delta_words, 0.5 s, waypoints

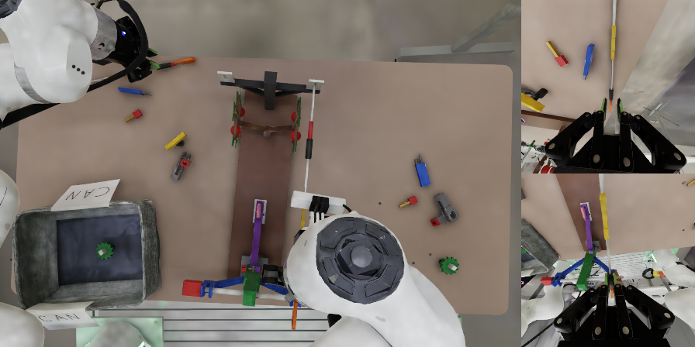R 51 604 -168, -6 95 -31, 100 3 -8, 11. L -266 794 280, 26 96 8, -20 -2 98, 26. Camera 852, -2 100 2, 100 2 0

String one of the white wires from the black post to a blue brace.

R right 1 down 13 away 1 tipaway 2 close 10 L right 0 tipaway 0 open 1
